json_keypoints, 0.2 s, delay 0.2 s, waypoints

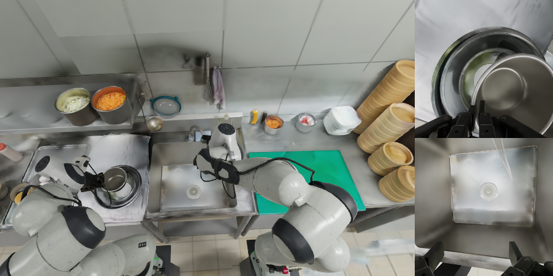R 399 -22 522, 1 23 -97, 0 -97 -23, 87. L 350 518 482, 13 -22 -97, 48 -84 25, 7. Camera -100 -7 1540, 56 -3 -83, -6 -100 -1
{"right": {"points": [397.4, -49.2, 638.5, 398.7, 30.0, 533.7, 398.4, -74.4, 509.5]}, "left": {"points": [334.1, 544.2, 598.5, 356.4, 506.5, 485.9, 343.4, 529.6, 479.0]}}

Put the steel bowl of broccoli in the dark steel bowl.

{"right": {"points": [385.0, -62.6, 639.4, 385.2, 18.2, 535.8, 384.8, -86.1, 510.1]}, "left": {"points": [333.1, 544.3, 598.6, 354.2, 509.9, 485.1, 344.6, 526.7, 480.0]}}
